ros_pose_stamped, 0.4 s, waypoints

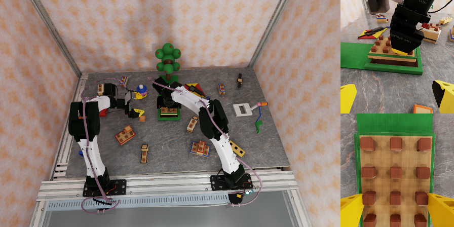R 422 -21 62, 33 -1 -94, -3 -100 0, 77. L 419 136 88, 11 -95 -29, -99 -12 0, 93. Camera -175 4 956, 52 -3 -85, -5 -100 0
right_pose: {position: {x: 0.4216, y: -0.0210, z: 0.0622}, orientation: {x: 0.985, y: -0.016, z: 0.170, w: 0.003}}
right_gripper: {position: 0.0770}
left_pose: {position: {x: 0.4185, y: 0.1358, z: 0.0885}, orientation: {x: 0.600, y: -0.534, z: 0.445, w: 0.396}}
left_gripper: {position: 0.0930}

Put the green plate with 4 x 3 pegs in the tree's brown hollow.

right_pose: {position: {x: 0.4178, y: -0.0207, z: 0.0535}, orientation: {x: 0.986, y: -0.011, z: 0.166, w: 0.004}}
right_gripper: {position: 0.0350}
